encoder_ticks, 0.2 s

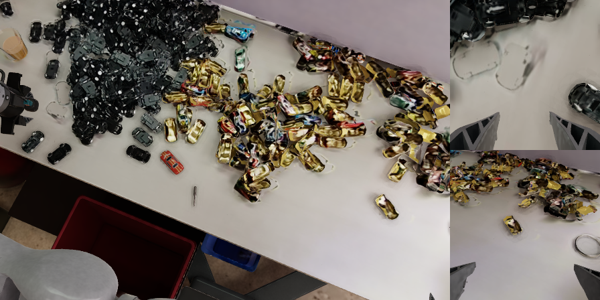R joints 6 49 -34 -119 51 6 35, 252 -397 192, 75 32 -58, 39 -92 -1, 78. L joints 60 -5 -27 -61 -9 -14 -45, 316 628 65, 26 2 -97, -93 -27 -25, 40. Camera 94 12 1099, 28 12 -95, 38 -93 0
2117,2603,1666,693,2624,2119,2442,78,2729,1987,1736,1358,1949,1891,1537,40

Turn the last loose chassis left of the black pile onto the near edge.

2117,2603,1666,693,2624,2119,2442,78,2704,1960,1731,1383,2047,1825,1546,41
